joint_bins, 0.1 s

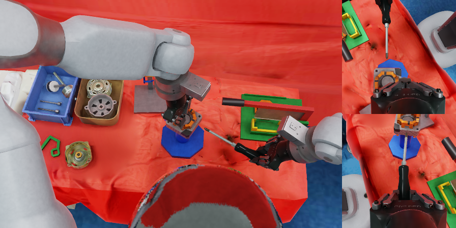R joints 65 41 -130 123 78 -19 -12, 366 -157 136, 17 42 -89, 94 -35 2, 22. L joints 122 70 -72 -101 -58 21 49, 408 46 188, -6 -13 -99, -90 44 0, 0. Camera -33 21 1107, 46 5 -89, 12 -99 0

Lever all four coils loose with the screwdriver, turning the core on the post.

125 135 134 127 135 123 131 0 128 128 128 128 128 128 128 0
